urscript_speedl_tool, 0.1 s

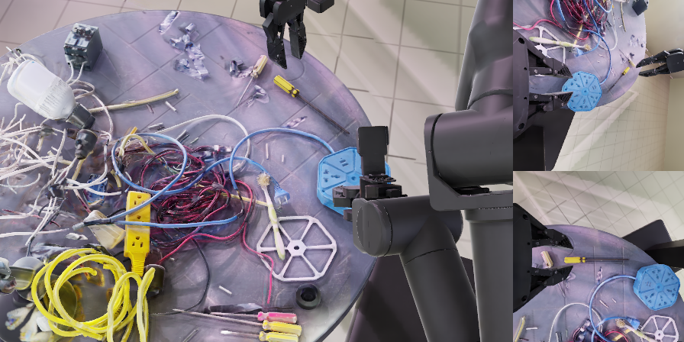R 68 1106 1106, 14 98 -15, -73 0 -69, 39. L 176 1085 753, -5 75 66, 100 1 7, 33. Camera 1192, 0 80 59, 100 0 0

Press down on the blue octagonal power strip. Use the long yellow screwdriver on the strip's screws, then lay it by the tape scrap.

speedl(in_tool([0.006, -0.002, 0.021, 0.02, 0.02, 0.00]), a=5) # right
rq_move(164) # right
speedl(in_tool([0.000, 0.000, 0.000, 0.00, 0.00, 0.00]), a=5) # left
rq_move(180) # left
